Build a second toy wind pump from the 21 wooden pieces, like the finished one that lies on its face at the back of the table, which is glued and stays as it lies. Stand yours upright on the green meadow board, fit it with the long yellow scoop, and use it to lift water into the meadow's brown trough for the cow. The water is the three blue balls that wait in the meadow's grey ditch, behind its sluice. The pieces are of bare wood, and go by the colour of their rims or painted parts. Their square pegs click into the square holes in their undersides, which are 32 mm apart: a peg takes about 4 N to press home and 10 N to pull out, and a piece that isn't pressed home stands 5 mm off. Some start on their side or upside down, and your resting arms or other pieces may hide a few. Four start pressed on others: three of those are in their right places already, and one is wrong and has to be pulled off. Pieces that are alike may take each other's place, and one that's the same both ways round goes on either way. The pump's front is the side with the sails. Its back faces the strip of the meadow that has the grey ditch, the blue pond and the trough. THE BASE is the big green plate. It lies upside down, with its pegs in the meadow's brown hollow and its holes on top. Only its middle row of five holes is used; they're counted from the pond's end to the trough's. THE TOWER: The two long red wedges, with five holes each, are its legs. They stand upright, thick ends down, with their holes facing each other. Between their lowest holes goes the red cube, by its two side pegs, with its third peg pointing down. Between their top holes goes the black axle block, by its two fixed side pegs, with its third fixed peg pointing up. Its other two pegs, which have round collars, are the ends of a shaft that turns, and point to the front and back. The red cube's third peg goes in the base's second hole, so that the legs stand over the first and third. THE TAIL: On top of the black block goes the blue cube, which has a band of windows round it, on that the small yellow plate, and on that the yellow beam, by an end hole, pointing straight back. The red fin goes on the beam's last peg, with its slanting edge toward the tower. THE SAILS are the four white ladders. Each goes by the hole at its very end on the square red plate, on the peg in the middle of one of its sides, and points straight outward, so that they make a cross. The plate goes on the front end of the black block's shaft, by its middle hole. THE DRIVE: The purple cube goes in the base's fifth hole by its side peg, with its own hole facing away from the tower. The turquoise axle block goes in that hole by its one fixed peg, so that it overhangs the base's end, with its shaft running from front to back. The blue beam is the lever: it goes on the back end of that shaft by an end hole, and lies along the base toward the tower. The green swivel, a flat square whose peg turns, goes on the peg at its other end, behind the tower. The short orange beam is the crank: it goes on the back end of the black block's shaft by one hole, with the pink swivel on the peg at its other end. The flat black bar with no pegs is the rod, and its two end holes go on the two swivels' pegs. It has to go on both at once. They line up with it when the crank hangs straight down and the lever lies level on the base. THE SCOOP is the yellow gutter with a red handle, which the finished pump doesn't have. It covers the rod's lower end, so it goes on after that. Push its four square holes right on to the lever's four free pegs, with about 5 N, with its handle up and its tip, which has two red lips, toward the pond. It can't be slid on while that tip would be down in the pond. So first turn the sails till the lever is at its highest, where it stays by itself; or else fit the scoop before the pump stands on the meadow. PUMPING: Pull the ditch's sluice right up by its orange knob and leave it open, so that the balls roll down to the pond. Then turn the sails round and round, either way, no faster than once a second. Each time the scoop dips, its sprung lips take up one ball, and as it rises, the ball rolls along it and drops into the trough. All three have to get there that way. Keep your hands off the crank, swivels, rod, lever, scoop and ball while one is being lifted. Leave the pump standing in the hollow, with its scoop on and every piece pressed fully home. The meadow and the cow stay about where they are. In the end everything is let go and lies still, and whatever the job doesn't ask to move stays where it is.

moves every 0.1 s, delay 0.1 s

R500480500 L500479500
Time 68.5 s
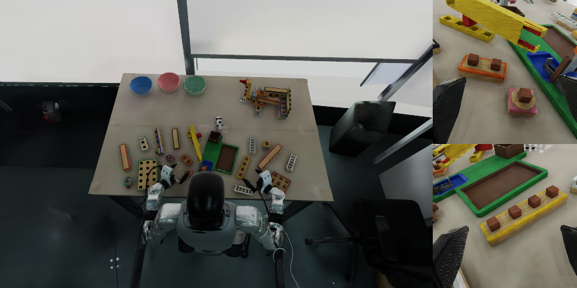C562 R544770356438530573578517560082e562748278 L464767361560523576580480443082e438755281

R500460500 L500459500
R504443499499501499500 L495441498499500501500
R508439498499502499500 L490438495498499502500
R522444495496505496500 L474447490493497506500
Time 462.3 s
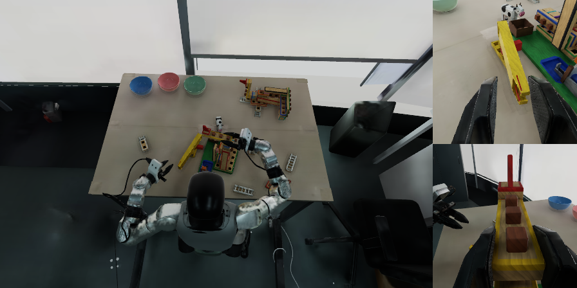C562 R509717376404498528528501596031e568727320 L452750361557530576580499440027e422737280

R501507501498500499490
R501508500
R501510501
R501510501498501499490
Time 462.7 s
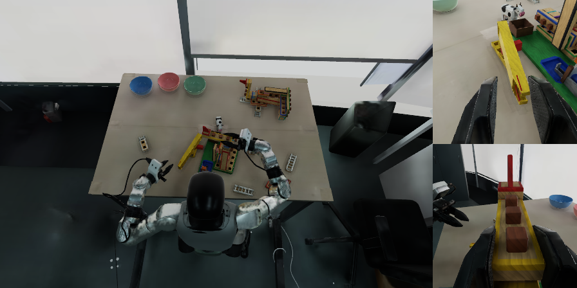C562 R509719376404499528528501596031e568728320 L452750361557530576580499440027e422737280

R501508501
R501511500497501498490
R501514500497500498490
R501516500496500498490
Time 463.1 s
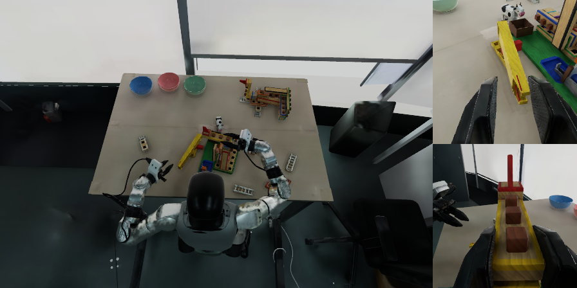C562 R509719376404498528528500596031e567728320 L452750361557530576580499440027e422737280

R502517501495501497490
R502520501494501496490
R502521501493501496490
R502523502492502495490
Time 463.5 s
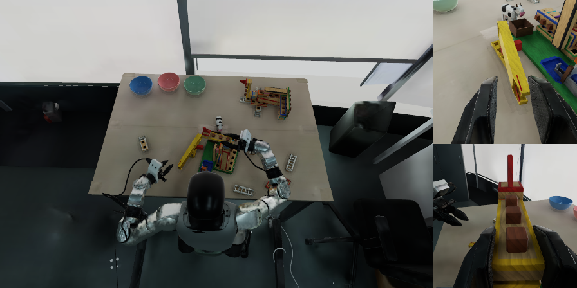C562 R509719376404498527527499596031e567729320 L452750361557530576580499440027e422737280

R502526502492502495490
R502527502491502495490
R503528502491502494490
R503531502490502493490
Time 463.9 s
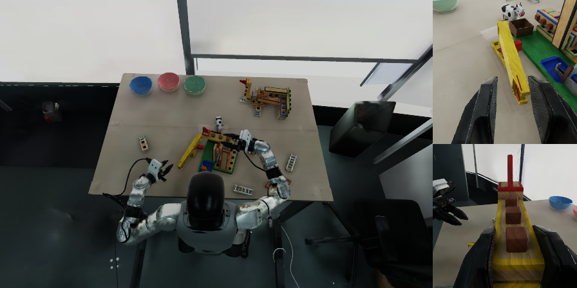C562 R509720376404498527527499596031e567729320 L452750361557530576580499440027e422737280

R500500500500500500490
hold
R501503500
R502504501
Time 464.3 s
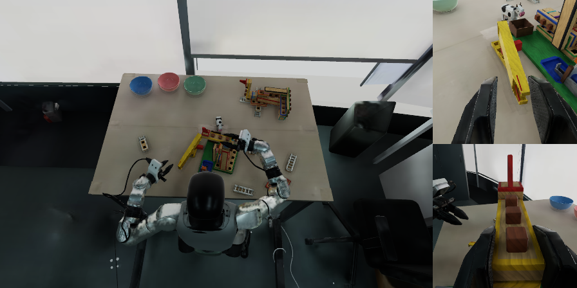C562 R508720376404498527527499596031e567729320 L452750361557530576580499440027e422737280

R501505501
R501505501
R501504501498501499523
R501505501498501499523
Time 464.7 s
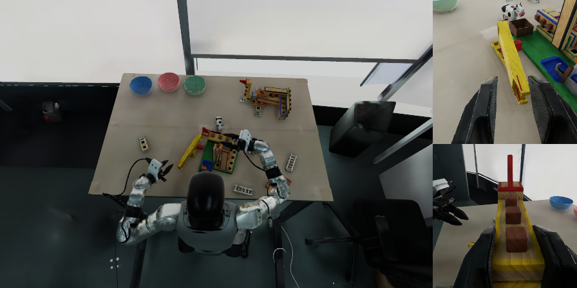C562 R508720376404498527527499596034e567729320 L452750361557530576580499440027e422737280

R501504500499500499519
hold
hold
hold
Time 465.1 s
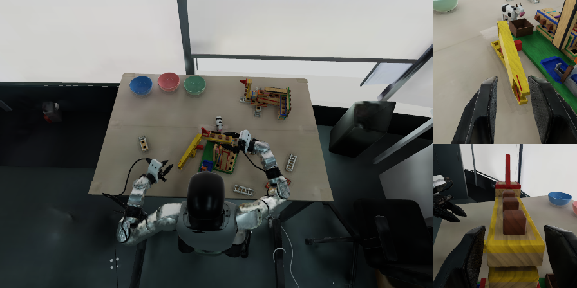C562 R509721376404500528528500596052e567729320 L452750361557530576580499440027e422737280

hold
R509490497
R518482495
R525473497497506499500
R527471500494511498500
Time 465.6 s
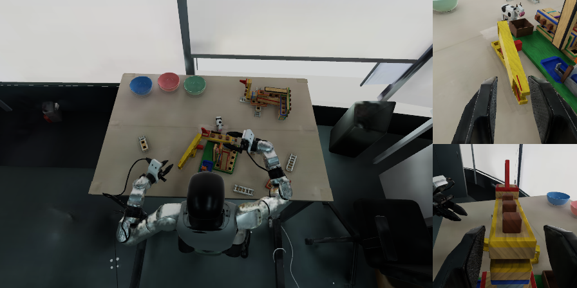C562 R514717375405502530530500595052e570725318 L452750361557530576580499440027e422737280

R523478504491515496500
R519486507490517495500
R516497508489518494500
R516505508489518494500
